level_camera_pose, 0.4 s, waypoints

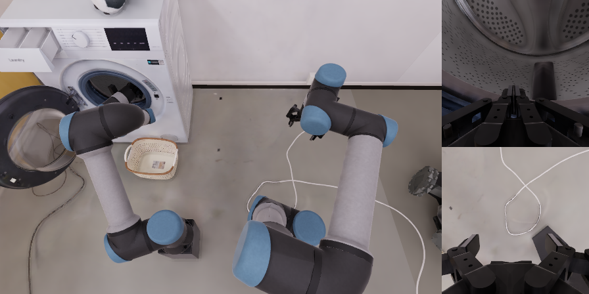R 295 754 483, 1 100 2, 74 0 -67, 85. L -404 885 883, 51 12 85, -11 -97 20, 1. Camera 1373, -1 87 48, 100 1 0
R574688371501600502574500433085 L399721471551512585489403520001

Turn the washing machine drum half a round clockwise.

L401721472550513585489403521000
